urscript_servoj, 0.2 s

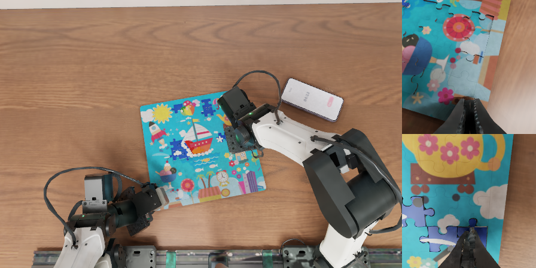R joints 33 110 62 -33 6 21, 309 -74 19, 18 -2 -98, 19 -98 5, 0. L joints 2 55 4 -21 39 61, 138 157 20, 28 -60 -75, -90 -43 1, 0. Camera 27 30 890, 33 1 -95, 0 -100 -2
servoj([0.5837, 1.9244, 1.0780, -0.5752, 0.1044, 0.3641]) # right
rq_move(255) # right
servoj([0.0425, 0.9545, 0.0735, -0.3745, 0.6727, 1.0626]) # left
rq_move(255) # left

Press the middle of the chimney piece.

servoj([0.5849, 1.8917, 1.0818, -0.5774, 0.1048, 0.3654]) # right
servoj([0.0354, 0.9661, 0.0640, -0.4026, 0.6201, 1.0623]) # left
